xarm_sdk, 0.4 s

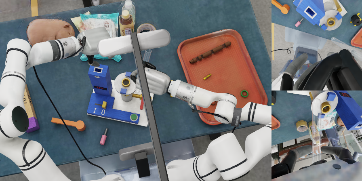R 377 -77 310, 70 10 -70, 13 96 26, 17, tips 3 98 120, -12 115 149, -14 79 83, -30 81 74, -49 81 77. L 412 52 390, -35 -12 -93, 33 -94 -1, 37, tips 5 90 125, 27 124 146, 27 71 84, 38 79 72, 51 86 60. Camera -53 46 1417, 31 -7 -95, -22 -98 0
right.set_servo_cartesian([376.6, -77.0, 310.4, 159.4, 41.3, 158.4])
right.set_gripper_position(139)
right.move_thumb(2.6, 97.8, 120.0)
right.move_index(-12.5, 114.7, 148.6)
right.move_middle(-14.4, 78.7, 82.9)
right.move_ring(-30.3, 81.0, 74.0)
right.move_little(-49.2, 80.7, 76.8)
left.set_servo_cartesian([411.6, 52.3, 389.6, -179.5, 21.7, 19.7])
left.set_gripper_position(309)
left.move_thumb(5.2, 90.1, 125.2)
left.move_index(26.6, 123.8, 146.1)
left.move_middle(27.3, 71.1, 84.1)
left.move_ring(37.9, 79.3, 71.8)
left.move_little(51.2, 85.8, 59.5)

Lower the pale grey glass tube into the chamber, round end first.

right.set_servo_cartesian([381.6, -59.7, 324.4, 162.1, 50.1, 163.7])
right.set_gripper_position(0)
right.move_thumb(2.6, 97.7, 120.1)
right.move_index(-12.5, 114.6, 148.5)
left.set_servo_cartesian([428.4, 24.4, 417.2, -180.3, 24.9, 17.5])
left.set_gripper_position(366)
left.move_thumb(5.0, 90.6, 124.6)
left.move_index(26.6, 123.0, 145.9)
